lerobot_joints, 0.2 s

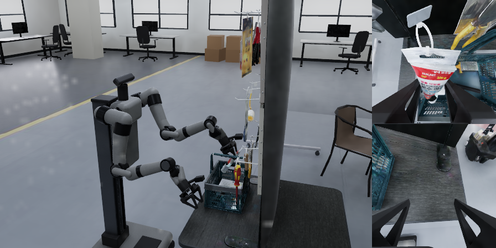R joints 5 16 2 -121 1 66 -2, 584 -277 112, 72 -13 -68, 1 -98 21, 89. L joints -20 -24 3 -93 -23 81 -4, 679 106 211, 61 3 -79, 1 -100 -3, 45. Torso joints 598. Base. Camera 1003 -1587 1029, -33 88 -34, 94 35 0
{"right_j1.pos": 4.7, "right_j2.pos": 16.5, "right_j3.pos": 2.4, "right_j4.pos": -121.2, "right_j5.pos": 1.0, "right_j6.pos": 65.7, "right_j7.pos": -2.3, "right_grip.pos": 99, "left_j1.pos": -20.4, "left_j2.pos": -23.9, "left_j3.pos": 2.5, "left_j4.pos": -93.2, "left_j5.pos": -23.3, "left_j6.pos": 80.6, "left_j7.pos": -3.6, "left_grip.pos": 50, "t1.pos": 598.4, "forward.pos": 0.0, "left.pos": 0.0, "turn_left.pos": 0.0}

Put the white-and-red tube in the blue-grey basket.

{"right_j1.pos": 4.7, "right_j2.pos": 16.5, "right_j3.pos": 2.4, "right_j4.pos": -121.2, "right_j5.pos": 1.0, "right_j6.pos": 65.7, "right_j7.pos": -2.3, "right_grip.pos": 99, "left_j1.pos": -24.7, "left_j2.pos": -25.2, "left_j3.pos": 7.7, "left_j4.pos": -82.5, "left_j5.pos": -23.3, "left_j6.pos": 78.7, "left_j7.pos": -3.6, "left_grip.pos": 43, "t1.pos": 598.4, "forward.pos": -0.1, "left.pos": 0.1, "turn_left.pos": 0.0}
